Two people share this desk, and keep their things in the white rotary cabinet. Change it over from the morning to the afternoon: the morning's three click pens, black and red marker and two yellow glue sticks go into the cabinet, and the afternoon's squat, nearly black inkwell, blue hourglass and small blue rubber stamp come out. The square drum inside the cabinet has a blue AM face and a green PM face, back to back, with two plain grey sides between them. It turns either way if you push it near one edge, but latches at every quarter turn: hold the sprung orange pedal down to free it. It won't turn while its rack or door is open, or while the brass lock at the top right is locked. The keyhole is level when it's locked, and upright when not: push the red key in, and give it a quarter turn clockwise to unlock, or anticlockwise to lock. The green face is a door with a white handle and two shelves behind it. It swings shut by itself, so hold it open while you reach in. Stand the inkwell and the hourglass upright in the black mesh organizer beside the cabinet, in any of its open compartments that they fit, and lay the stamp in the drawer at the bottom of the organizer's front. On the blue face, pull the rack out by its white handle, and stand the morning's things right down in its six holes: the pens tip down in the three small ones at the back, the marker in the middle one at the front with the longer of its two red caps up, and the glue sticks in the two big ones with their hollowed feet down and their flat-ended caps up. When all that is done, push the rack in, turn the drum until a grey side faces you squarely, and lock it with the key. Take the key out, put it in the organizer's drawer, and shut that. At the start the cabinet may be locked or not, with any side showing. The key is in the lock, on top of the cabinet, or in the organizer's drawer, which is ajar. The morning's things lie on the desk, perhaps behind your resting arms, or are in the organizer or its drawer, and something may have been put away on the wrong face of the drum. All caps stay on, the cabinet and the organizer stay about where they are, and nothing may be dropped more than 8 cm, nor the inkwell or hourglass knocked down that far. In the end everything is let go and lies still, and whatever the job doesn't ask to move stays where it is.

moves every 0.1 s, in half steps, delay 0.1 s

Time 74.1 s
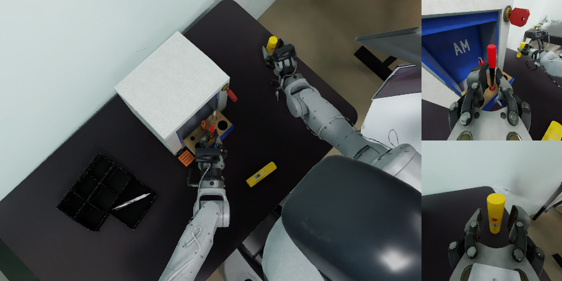C578 R549813404458509590591500542059e619777287 L496781317498506600600501502013e464749186

L503506497
L503506497
L503506497
L503506497
L503504497
hold
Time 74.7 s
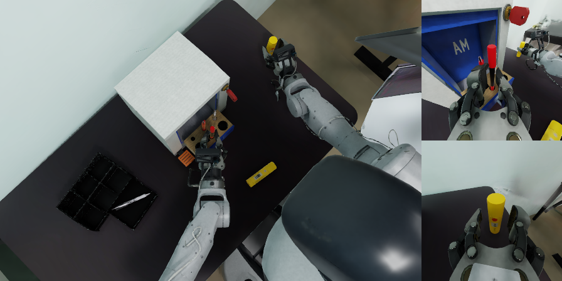C578 R549813404458509590591500542059e619777287 L496782316498506600600500502013e465749186

hold
hold
L500512500
L500520500
L501522501
